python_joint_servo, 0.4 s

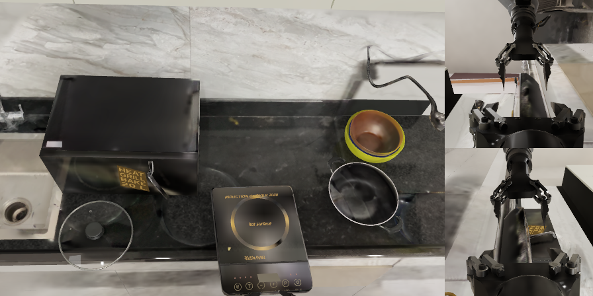R joints -140 24 58 110 -66 29 57, 265 -230 36, 54 84 0, 0 0 100, 86. L joints 68 -56 21 -124 76 -11 0, 260 -169 39, 37 -93 0, 1 0 -100, 87. Camera 3 -1 1250, 53 -6 -85, -3 -100 5
right.servo_j([-2.447, 0.414, 1.013, 1.920, -1.146, 0.500, 0.991])
right.gripper.move(0.086)
left.servo_j([1.195, -0.972, 0.363, -2.169, 1.320, -0.193, 0.007])
left.gripper.move(0.087)

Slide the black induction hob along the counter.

right.servo_j([-2.509, 0.412, 1.087, 1.945, -1.147, 0.528, 0.970])
right.gripper.move(0.088)
left.servo_j([1.199, -0.991, 0.374, -2.197, 1.328, -0.172, 0.071])
left.gripper.move(0.088)
